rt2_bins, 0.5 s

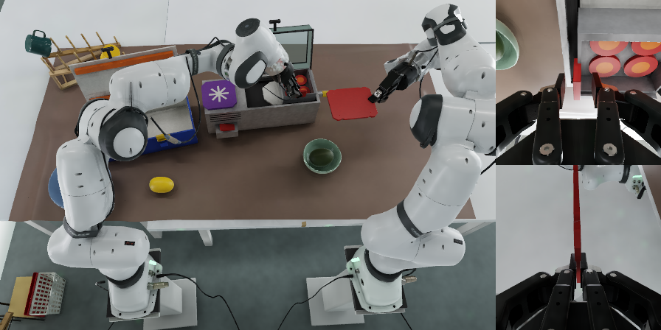R 405 -358 304, -64 77 0, -1 -1 -100, 7. L 534 -161 187, 5 -50 -86, 99 11 -1, 32. Camera -230 27 1163, 44 -1 -90, -2 -100 0

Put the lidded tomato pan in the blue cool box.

0 128 128 128 128 128 128 255 128 128 128 128 128 128 255
